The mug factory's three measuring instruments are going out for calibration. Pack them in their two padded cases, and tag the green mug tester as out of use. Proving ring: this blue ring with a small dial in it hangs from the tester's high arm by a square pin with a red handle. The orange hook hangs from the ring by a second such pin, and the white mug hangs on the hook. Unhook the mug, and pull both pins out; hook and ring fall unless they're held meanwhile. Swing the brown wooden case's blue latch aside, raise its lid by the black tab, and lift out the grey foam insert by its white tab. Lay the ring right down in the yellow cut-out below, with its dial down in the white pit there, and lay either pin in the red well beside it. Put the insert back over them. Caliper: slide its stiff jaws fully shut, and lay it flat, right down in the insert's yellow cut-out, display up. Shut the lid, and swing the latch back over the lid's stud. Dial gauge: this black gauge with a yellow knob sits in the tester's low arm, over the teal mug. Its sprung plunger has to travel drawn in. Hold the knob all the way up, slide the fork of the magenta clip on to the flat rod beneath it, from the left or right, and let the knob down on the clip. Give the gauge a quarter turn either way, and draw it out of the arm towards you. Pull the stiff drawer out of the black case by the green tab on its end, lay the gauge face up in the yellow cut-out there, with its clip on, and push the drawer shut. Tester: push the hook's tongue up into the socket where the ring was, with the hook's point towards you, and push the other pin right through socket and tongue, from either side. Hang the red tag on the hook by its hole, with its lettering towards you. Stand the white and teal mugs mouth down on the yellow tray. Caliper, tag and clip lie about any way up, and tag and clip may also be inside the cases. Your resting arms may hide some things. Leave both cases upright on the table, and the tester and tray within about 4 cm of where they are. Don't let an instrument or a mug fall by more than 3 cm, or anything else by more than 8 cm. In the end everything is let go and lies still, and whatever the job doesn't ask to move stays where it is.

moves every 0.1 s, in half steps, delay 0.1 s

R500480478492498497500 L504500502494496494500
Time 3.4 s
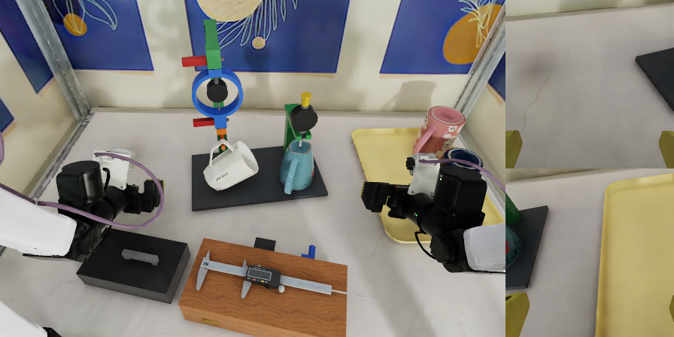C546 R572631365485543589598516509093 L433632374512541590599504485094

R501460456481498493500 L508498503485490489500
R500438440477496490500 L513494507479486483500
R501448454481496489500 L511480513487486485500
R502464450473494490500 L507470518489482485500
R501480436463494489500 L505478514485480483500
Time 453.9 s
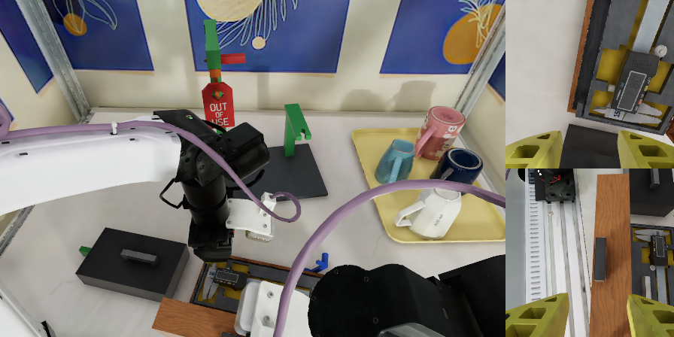C546 R501600277435573521519489598037 L482623326506600506506506400037

L429436521505450484500
L425442517503450484500
L425446511503450484500
L424446507505450484500
R492504503 L426446503505452484500
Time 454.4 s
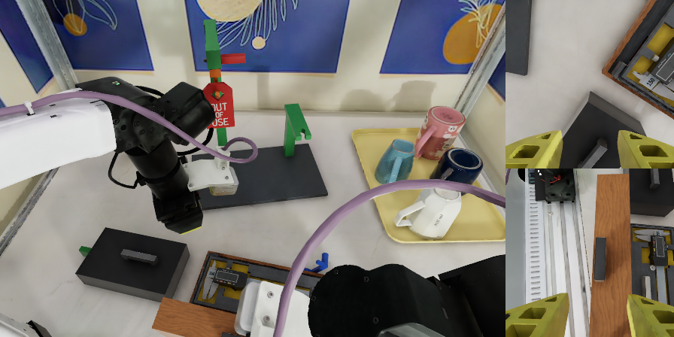C546 R501600277435573521519489598037 L470614334512598514536508407037

R486508503500498502500 L426448499507452483500
R480514505 L426450497507450483500
R476514508 L427452493507450481500
R475518508 L429452489509450481500
R476524508 L429454485509452481500
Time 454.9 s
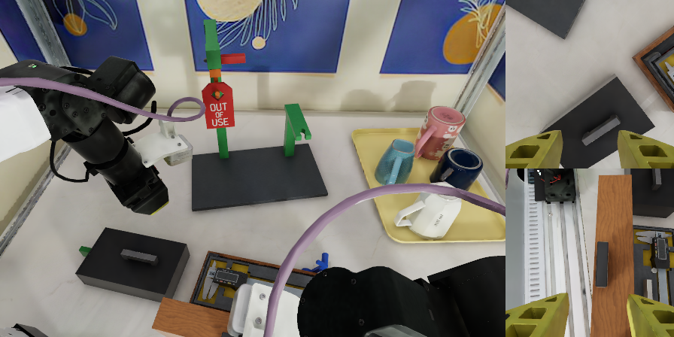C546 R499601277435573521518488598037 L455605337515596524565509424037

R477528510 L432456481511452481500
R479528510 L434458479511452483500
R483522509 L458470479509466487500
R485520509 L462474479507470487500
R485520509 L464476479507472487500
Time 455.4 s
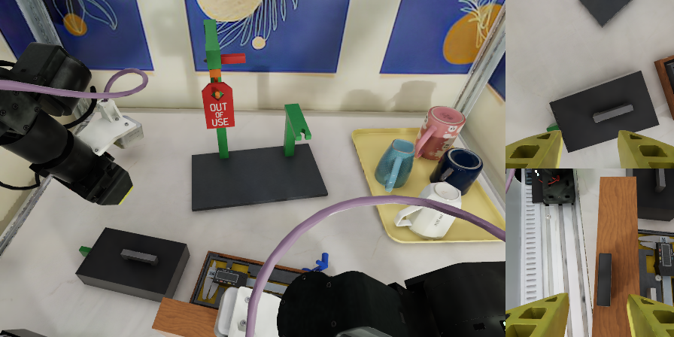C546 R496604278435573521518488598037 L442598335515593534584506446037

R485522509 L461476481509470487500
R488522507 L475478482509478489500
R490520507496498500500 L481480481507482491500
R492520507 L483484483505484492500
R492520507 L481484483507484491500
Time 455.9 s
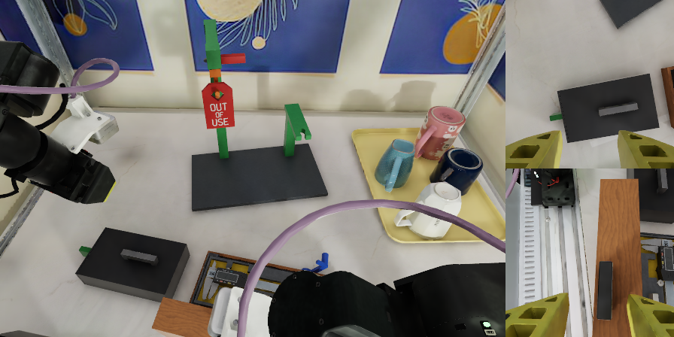C546 R494606279435573520518489598037 L436595334513591539592504460037

R492520505 L483482483507484491500
R494520506 L485482483510486493500
R494522506 L485482483508486493500
R494520506 L485484483508486493500
R496518506 L489486487508490493500
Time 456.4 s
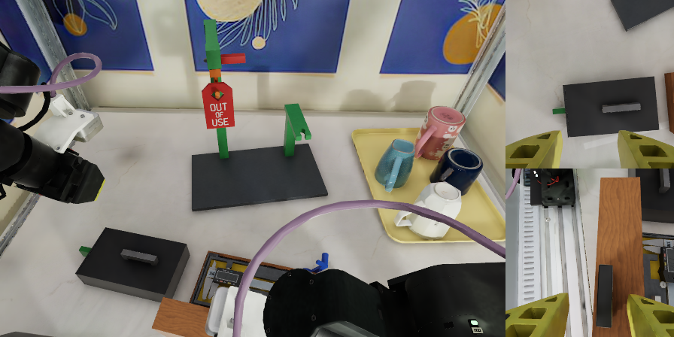C546 R493607279435573520518489598037 L433594332512590542595502469037

R496516506 L495488488508494495500
R498516506 L497490490506496496500
R498516506 L499490492506498498500
R498516506 L499490492506498498500
R498512504 L499490492506498498500
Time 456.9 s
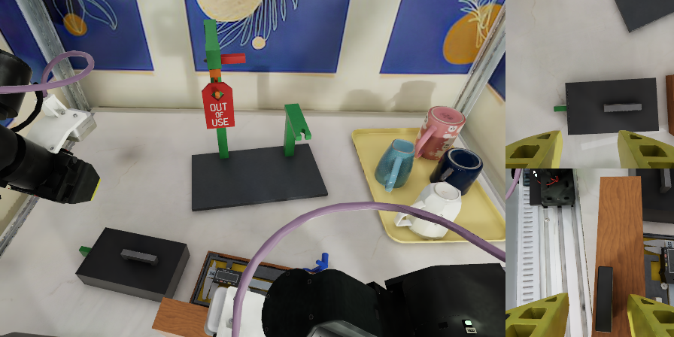C546 R493608279435573520518490598037 L432593332511590543596502472037

R496504500 L499492492
L500496496
hold
hold
hold
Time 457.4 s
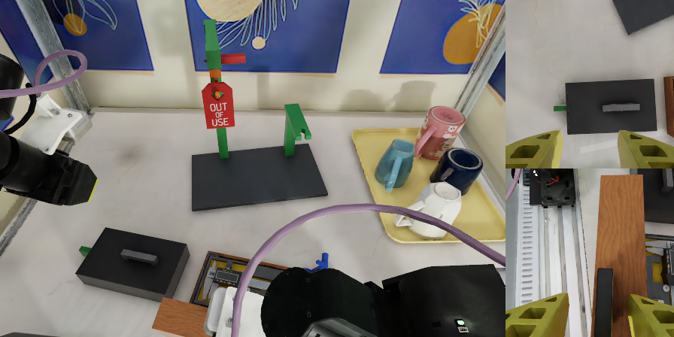C546 R493609280434573519517490598037 L432592331512588545596501472037

hold
R504500506494502498489
R509500511486500497489
R511496519480502497494
R511492519478500498500
